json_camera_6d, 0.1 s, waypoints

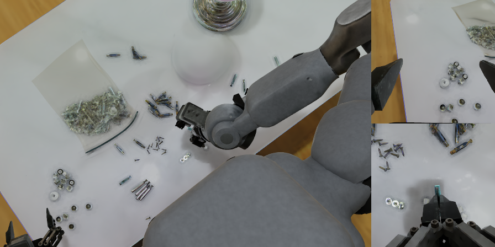R 22 18 1377, -23 4 97, 41 -90 14, 5. L -370 221 1206, -28 -67 69, 94 -34 5, 88. Camera 1420, 0 -16 -99
{"right": {"position": [0.022, 0.018, 1.377], "rotation": [-0.882, -0.432, -0.187, 0.412, -0.901, 0.137], "gripper": 0.005}, "left": {"position": [-0.370, 0.221, 1.206], "rotation": [-0.200, -0.658, -0.726, 0.940, -0.339, 0.049], "gripper": 0.088}}

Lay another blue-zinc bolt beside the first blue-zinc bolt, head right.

{"right": {"position": [-0.023, 0.043, 1.374], "rotation": [-0.942, -0.257, -0.215, 0.228, -0.962, 0.151], "gripper": 0.000}, "left": {"position": [-0.370, 0.221, 1.206], "rotation": [-0.200, -0.658, -0.726, 0.940, -0.339, 0.049], "gripper": 0.088}}
